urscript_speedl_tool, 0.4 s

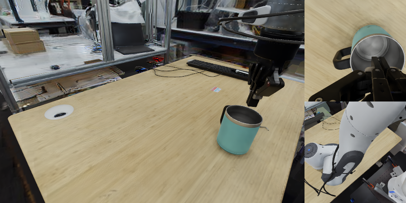R 264 206 357, 0 100 1, -18 1 -98, 5. Camera 360, 2 52 85, 100 -3 0

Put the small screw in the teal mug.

speedl(in_tool([0.001, 0.000, 0.001, 0.00, 0.00, 0.01]), a=5)
rq_move(255)
